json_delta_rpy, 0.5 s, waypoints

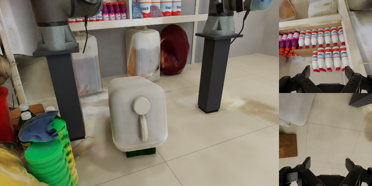R -307 -176 548, -27 -6 -96, 23 -97 0, 88. L 372 306 754, 86 2 -52, -1 100 1, 88. Camera -839 280 576, 88 -25 -42, -29 -96 -3

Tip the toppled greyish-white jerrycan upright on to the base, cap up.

{"right": {"position": {"x": 0.4, "y": -0.3, "z": -0.7}, "rotation": {"roll": -0.1, "pitch": 0.0, "yaw": 0.0}}, "left": {"position": {"x": 2.3, "y": -27.4, "z": -30.1}, "rotation": {"roll": -4.5, "pitch": 4.5, "yaw": -1.8}}}
